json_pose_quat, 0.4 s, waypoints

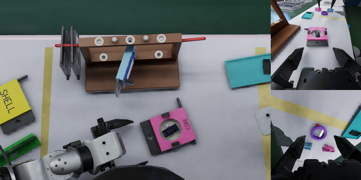R 214 -303 43, 2 -7 -100, 95 32 0, 75. L 160 9 24, 30 -83 -46, -94 -34 0, 82. Camera 87 5 847, 22 1 -98, 0 -100 -1
{"right": {"position": [0.214, -0.303, 0.043], "rotation": [0.029, 0.584, 0.811, -0.024], "gripper": 0.075}, "left": {"position": [0.160, 0.009, 0.024], "rotation": [0.298, 0.702, -0.490, 0.423], "gripper": 0.082}}

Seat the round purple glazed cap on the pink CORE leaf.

{"right": {"position": [0.215, -0.307, 0.032], "rotation": [0.041, 0.534, 0.844, -0.025], "gripper": 0.066}, "left": {"position": [0.168, -0.005, 0.016], "rotation": [0.304, 0.696, -0.490, 0.428]}}
